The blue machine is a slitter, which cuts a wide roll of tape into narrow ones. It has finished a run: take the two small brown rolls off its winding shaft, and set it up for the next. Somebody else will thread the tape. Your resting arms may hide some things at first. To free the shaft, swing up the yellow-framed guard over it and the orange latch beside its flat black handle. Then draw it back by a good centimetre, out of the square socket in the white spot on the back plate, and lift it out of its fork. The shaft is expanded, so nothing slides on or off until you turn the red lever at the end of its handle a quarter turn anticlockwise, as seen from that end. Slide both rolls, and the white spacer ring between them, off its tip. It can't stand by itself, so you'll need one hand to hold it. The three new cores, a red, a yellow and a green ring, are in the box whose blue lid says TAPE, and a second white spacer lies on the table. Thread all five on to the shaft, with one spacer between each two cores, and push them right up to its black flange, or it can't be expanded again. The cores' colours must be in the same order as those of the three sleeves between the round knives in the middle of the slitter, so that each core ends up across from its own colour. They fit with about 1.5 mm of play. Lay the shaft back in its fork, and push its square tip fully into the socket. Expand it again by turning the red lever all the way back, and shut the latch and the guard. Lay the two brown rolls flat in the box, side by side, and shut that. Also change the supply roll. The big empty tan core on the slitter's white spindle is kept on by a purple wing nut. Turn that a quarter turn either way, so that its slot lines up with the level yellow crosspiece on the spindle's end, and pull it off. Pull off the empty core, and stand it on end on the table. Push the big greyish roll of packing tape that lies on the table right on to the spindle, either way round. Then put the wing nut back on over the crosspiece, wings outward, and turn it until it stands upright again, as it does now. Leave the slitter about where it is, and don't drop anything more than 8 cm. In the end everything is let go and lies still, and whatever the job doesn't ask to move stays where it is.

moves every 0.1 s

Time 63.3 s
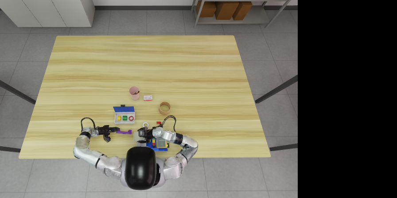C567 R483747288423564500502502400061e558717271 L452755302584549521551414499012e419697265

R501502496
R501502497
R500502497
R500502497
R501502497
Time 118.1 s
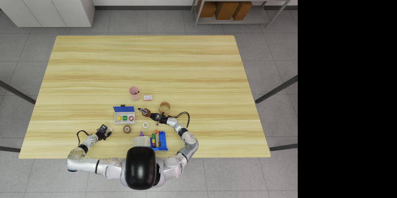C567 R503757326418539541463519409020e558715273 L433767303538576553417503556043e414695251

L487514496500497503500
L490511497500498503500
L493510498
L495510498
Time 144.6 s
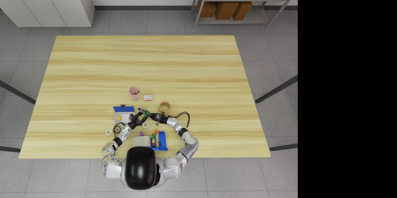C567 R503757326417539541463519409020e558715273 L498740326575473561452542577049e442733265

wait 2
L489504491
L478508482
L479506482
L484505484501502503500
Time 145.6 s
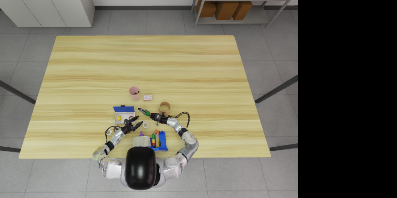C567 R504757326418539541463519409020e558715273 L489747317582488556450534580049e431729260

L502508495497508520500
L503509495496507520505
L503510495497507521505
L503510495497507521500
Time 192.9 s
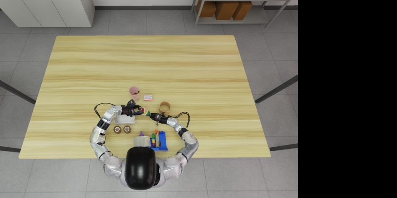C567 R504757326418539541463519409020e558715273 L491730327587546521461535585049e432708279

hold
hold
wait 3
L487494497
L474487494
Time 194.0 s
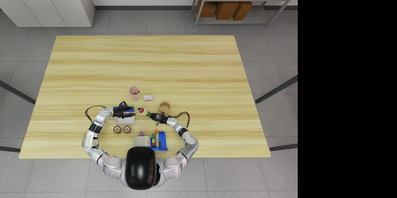C567 R503757326418539541463519409020e558715273 L477728323583551524456532584049e424705272

L476506484501496505507
L477513483502494507507
L475518482502492510500
L486508489503495506500
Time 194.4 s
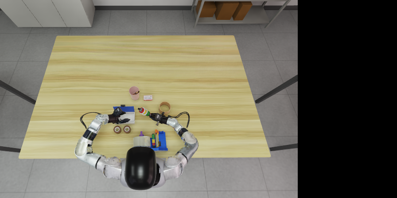C567 R503757326418539541463519409020e558714273 L468735317575559530447526581056e418703262

R507493496502497496490 L485508489503495506505
R514487492504494492490 L480513487503493507505
R518483488505490488490 L473519483502492510500
R509491489502492492490 L485509490503495505500
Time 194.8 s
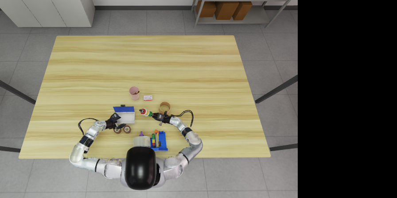C567 R509752324419544538471526408020e562709271 L460741311565567536438519576060e415700254

R510491489502493492490 L484508491503495506505
R514489489503493491490 L479513488503493507505
R519484488505491488490 L472520483503491510500
R510490491503493492490 L484510491503494506500
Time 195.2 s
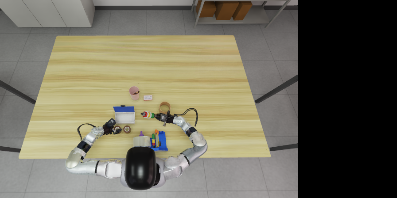C567 R514747321421551534482533407020e566702269 L452748305555572542431511571065e413695248

R511490491503493492490 L486510494504495506505
R516488490503492490490 L481516491503493508505
R520484489505492488490 L474524485502491511500
R521482486505490487490 L483529494502494508500
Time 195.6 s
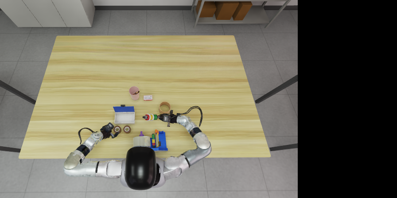C567 R519742318425559529495539408020e568696266 L446754302544575549424502565069e413692245

R523481485505489486490 L493535502502498504500
R519485488504491489490 L495532504
R521484488505491488490 L490521499498499505500
R524479487506489486490 L491510496498499504500
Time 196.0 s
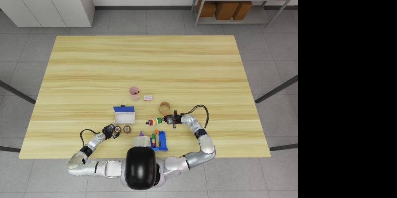C567 R527736313431569524513543411020e570690262 L446762303543575551424500565069e413701245

R520483491506492489490 L494504497
R517492494504490490490 L495503498
R518499496503487489490 L496503497
R518502501504484487490 L495503497
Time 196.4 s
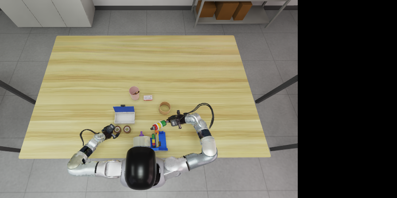C567 R533733310437576516532545417020e570688261 L446763303542575550424500565069e413701245

R515506503503482487490 L496503498
R512508504502482487490 L498502499
R512508505502483487490
R511509505502483486490
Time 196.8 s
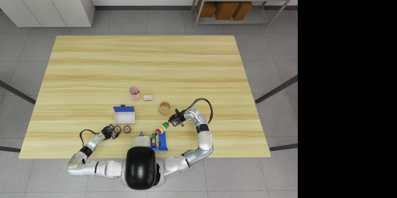C567 R535736311447585503558540429020e567690268 L445763303541576550423499564069e413701245

R510510505502483487490
R510510504502483487490
R510509504502483487490
R510509505502483487490
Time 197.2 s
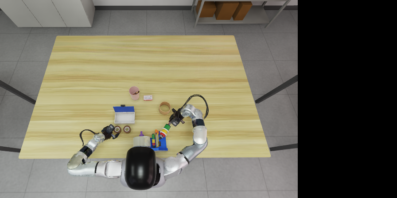C567 R536739312460592494579531447020e562693275 L445763303541576550423499564069e413701245

R509510505502483487490
R509510504502483486490
R509510502502483486490
R502517500501483487490
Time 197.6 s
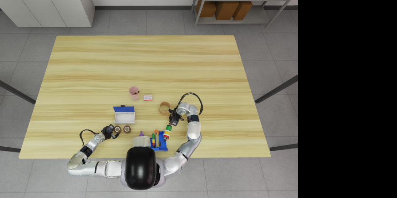C567 R537743313476596488593519468020e556695281 L445763303541576550423499564069e413701245

R496524499500482487490e481503513
R486527496500483489490e484504511
R484528493499485489490
R483525492498488491490
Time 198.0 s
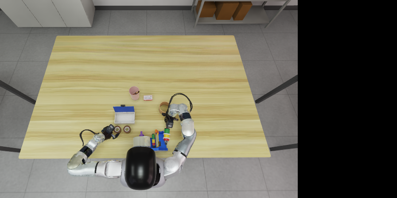C567 R531752311490598484599508490020e550697284 L445763303541576550423499564069e413701245

R482523494499489493490
R486520495499491494490
R489518496499493495490
R491514498500495496490
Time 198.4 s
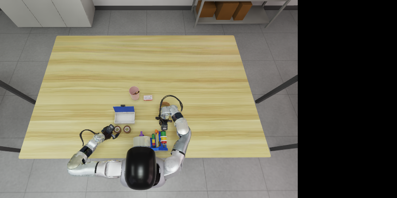C567 R524759308498598480600503504020e545700286 L445763303541576550423499564069e413701245

R496509500501497497490
R500509501
R500509501
R500510501
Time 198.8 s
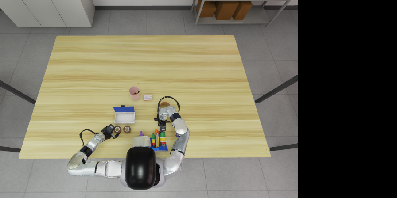C567 R523762308500598481600502507020e543702287 L445763303541576550423499564069e413701245

R501509502
R501509502
R502509502
R502507502
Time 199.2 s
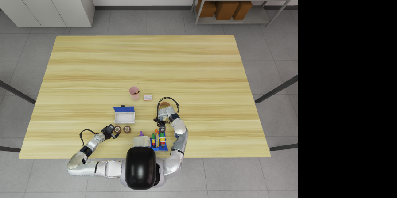C567 R522765308500598481600502507020e542704287 L445763303541576550423499564069e413701245

R503504502
R503502501
R503501501
R502501501
R502500501
R502500501
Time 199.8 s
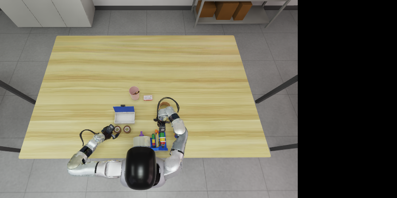C567 R522766308500598481600501506020e542704287 L445763303541576550423499564069e413701245

hold
hold
hold
R501504500 L501504502
R500507500 L503509503
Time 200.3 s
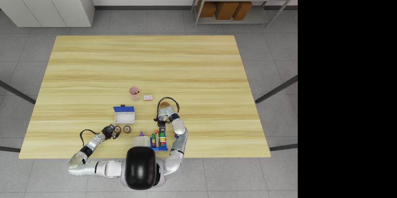C567 R522766308500598482600501505020e542705287 L446764303542576550424500564069e413702245

R500509500 L502513505
R500509500 L501515505
R500508501 L500515505
R500507501 L500515504
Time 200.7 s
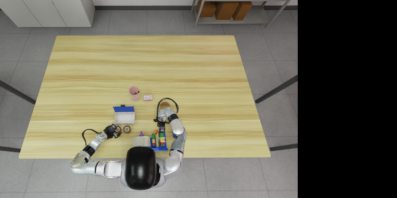C567 R522769308500598482600501505020e540706287 L447769305542576550423500564069e414707246

R501505500 L499510502499500501494
R501504500 L499505501499500501494
R501503500 L499486501500500501488
R501502500 L501470501500500500488
